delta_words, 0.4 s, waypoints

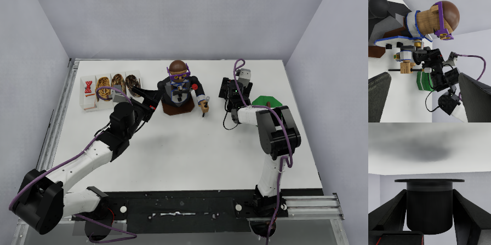R 255 889 695, 21 34 92, -98 -1 22, 70. L -83 722 516, 33 15 93, 36 -93 2, 91. Camera 962, 2 87 50, 100 -3 0

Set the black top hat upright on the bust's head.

R left 22 up 116 near 14 tipnear 2 ccw 12 tipright 1 close 41 L tipaway 0 open 1
